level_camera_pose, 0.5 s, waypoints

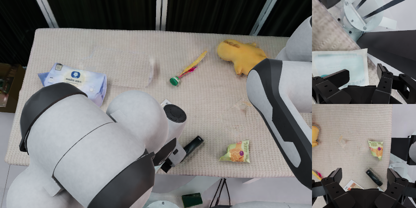R 318 745 323, 1 100 -2, -3 -2 -100, 85. L -13 1048 200, -24 94 -26, -63 -35 -69, 55. Camera 1058, 2 92 39, 100 -2 0
R579686331501600498497498400085 L497762300476594474437465431055

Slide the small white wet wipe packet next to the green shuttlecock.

L497761300477594474438465430055
